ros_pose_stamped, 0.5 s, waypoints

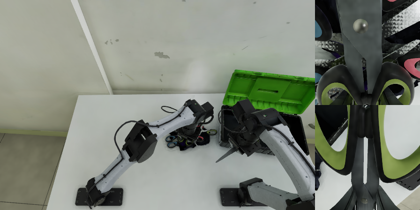R 161 -259 168, 0 1 -100, -82 -57 0, 20. L 255 -77 36, -8 5 -100, -49 -87 0, 27. Camera -98 35 918, 53 3 -85, 1 -100 -3
right_pose: {position: {x: 0.1611, y: -0.2590, z: 0.1681}, orientation: {x: -0.885, y: 0.466, z: 0.002, w: 0.004}}
right_gripper: {position: 0.0202}
left_pose: {position: {x: 0.2555, y: -0.0771, z: 0.0359}, orientation: {x: -0.966, y: 0.254, z: 0.044, w: 0.013}}
left_gripper: {position: 0.0266}

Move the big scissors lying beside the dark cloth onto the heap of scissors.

right_pose: {position: {x: 0.1601, y: -0.2585, z: 0.1680}, orientation: {x: -0.885, y: 0.465, z: 0.003, w: 0.003}}
right_gripper: {position: 0.0000}
left_pose: {position: {x: 0.2555, y: -0.0721, z: 0.0609}, orientation: {x: -0.965, y: 0.254, z: 0.062, w: 0.021}}
left_gripper: {position: 0.0426}
